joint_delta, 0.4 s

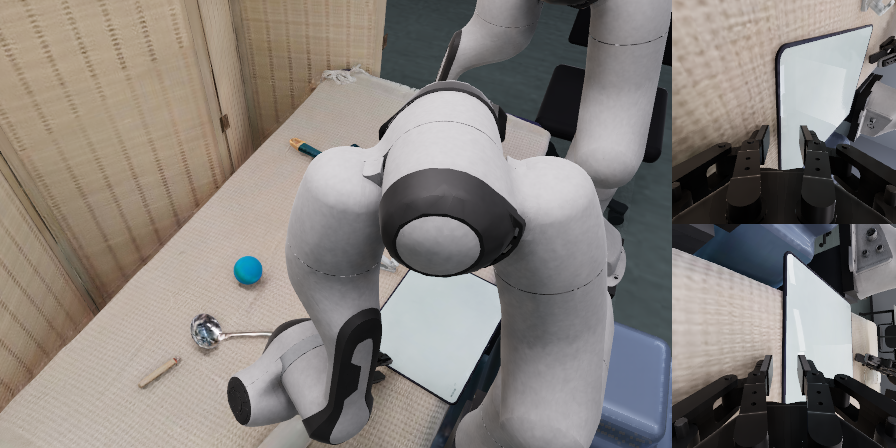R joints -1 15 -9 -166 66 124 57, 191 -142 33, -24 78 -58, 7 61 79, 25. L joints 0 21 16 -151 -43 116 28, 238 214 33, -42 -69 -59, -8 -62 78, 29. Camera 119 638 959, 29 -58 -76, -89 -45 0

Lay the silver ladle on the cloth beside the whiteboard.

R500503500503499498500501 L500495502497505493498500
